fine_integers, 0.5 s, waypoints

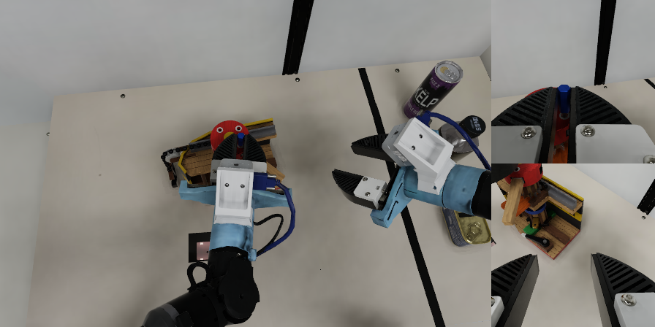R 315 -231 201, 55 56 -62, 73 -69 2, 50. L 364 -57 211, 97 -17 -19, -18 -98 -4, 11. Camera 121 -39 710, 38 -4 -92, -11 -99 0
31511,-23057,20108,-23500,-10226,-11519,4981,36429,-5735,21106,23414,-2478,19463,1083

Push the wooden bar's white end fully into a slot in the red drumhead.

31492,-23070,20110,-23492,-10227,-11531,5046,36456,-5505,20009,23130,-2033,19483,0
